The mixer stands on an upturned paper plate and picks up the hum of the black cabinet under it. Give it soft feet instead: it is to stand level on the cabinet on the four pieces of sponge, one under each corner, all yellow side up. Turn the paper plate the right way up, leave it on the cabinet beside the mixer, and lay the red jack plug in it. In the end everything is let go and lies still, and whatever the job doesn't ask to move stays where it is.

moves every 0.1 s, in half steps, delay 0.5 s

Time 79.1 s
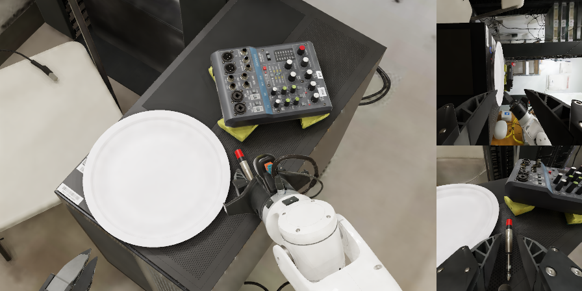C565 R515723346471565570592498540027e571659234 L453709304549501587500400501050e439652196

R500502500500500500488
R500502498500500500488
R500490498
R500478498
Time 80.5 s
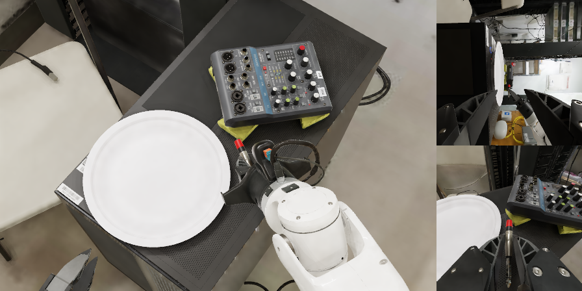C565 R515713347471565570592498540012e571659234 L453709304549501587500400501050e439652196

R474494498500490500490
R448488497500478500490
R429490499500474500490
R427496498500478498490
R435500498500482500490
R431502497500482500490
R429506499502480500490
R431504497502482500490
R437514498500482500490
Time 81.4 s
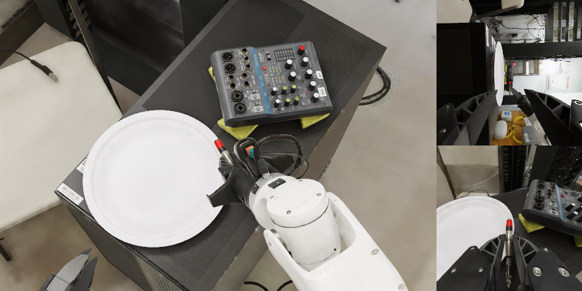C565 R505712346462565566586498551012e571659238 L453709304549501587500400501050e439652196

R429518497500480500490
R437518498500482500490
R453522498500478500490
R469530499500474500490
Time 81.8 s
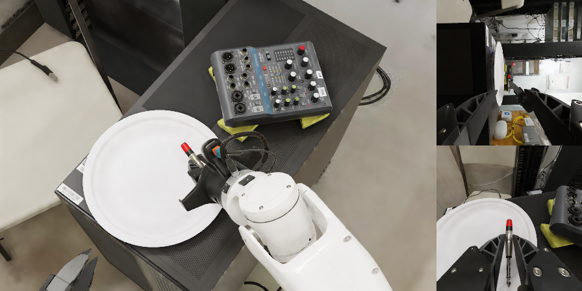C565 R492713345454565561579498562012e568659244 L453709304549501587500400501050e439652196

R489528502500484498490
R499520504
R498514500
R496510499
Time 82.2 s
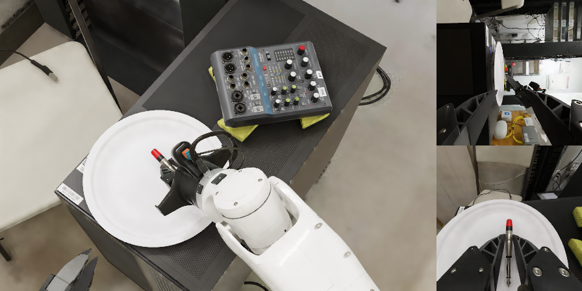C565 R479716344446565554570498572012e564658250 L453709304549501587500400501050e439652196

R494504499500500500516
R496500499500500500516
R497500497500500500514
hold
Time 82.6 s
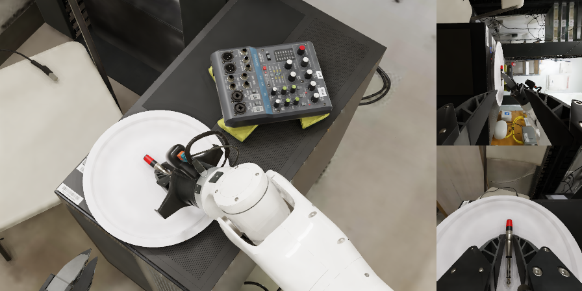C565 R477721345442565549563498577012e563657255 L453709304549501587500400501050e439652196

hold
hold
hold
R505482495500500500532
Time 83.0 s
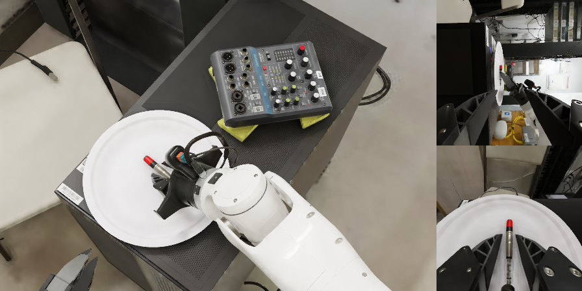C565 R477722345442565549563498577026e563657255 L453709304549501587500400501050e439652196

R510462492500500500532
R521434486502500500520
R529416478
R532412474
R532416474
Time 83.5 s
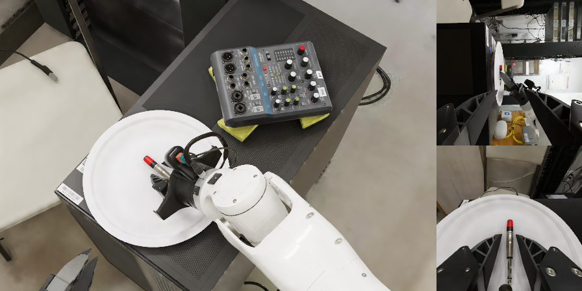C565 R477721344442565549563498577033e563657255 L453709304549501587500400501050e439652196

R520450486e532496493
R507482497e516496503
hold
hold
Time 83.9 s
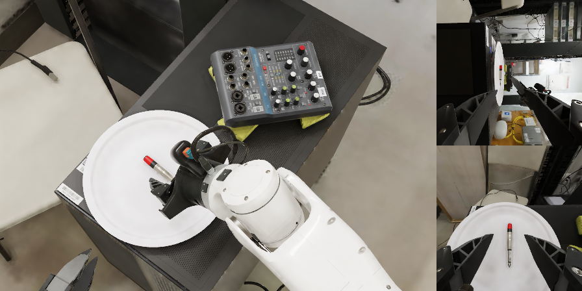C565 R481709340442565549563497577059e569657251 L453709304549501587500400501050e439652196

hold
hold
hold
hold
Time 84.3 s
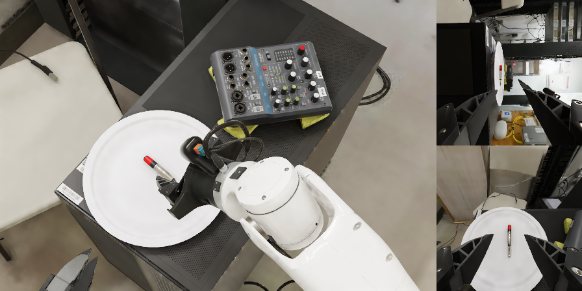C565 R484700338442565549563498577059e575657248 L453709304549501587500400501050e439652196

hold
hold
hold
hold
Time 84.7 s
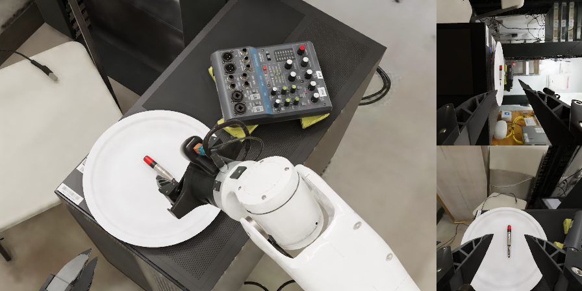C565 R484700338442565549563498577059e575657248 L453709304549501587500400501050e439652196

hold
hold
hold
hold
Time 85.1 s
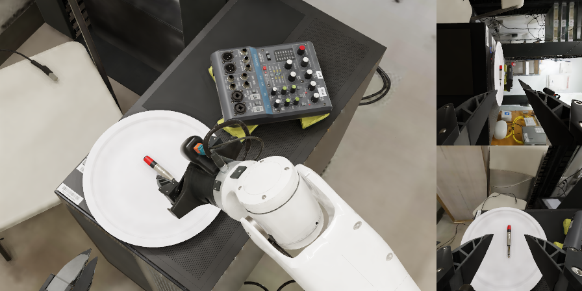C565 R485700338442565550563497577059e575657248 L453709304549501587500400501050e439652196

done
